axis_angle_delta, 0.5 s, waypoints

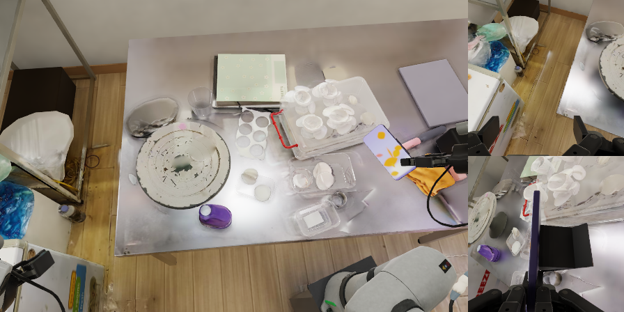R 262 -566 246, 48 58 -66, 6 -77 -63, 10. L 349 374 415, 49 -1 -87, 2 -100 2, 90. Camera 122 17 1100, 37 -16 -92, -39 -92 0

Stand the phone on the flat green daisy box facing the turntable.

right position: 8.1 2.1 2.1; rotation: 0.26 -0.28 0.92 4.3; gripper: 0.0
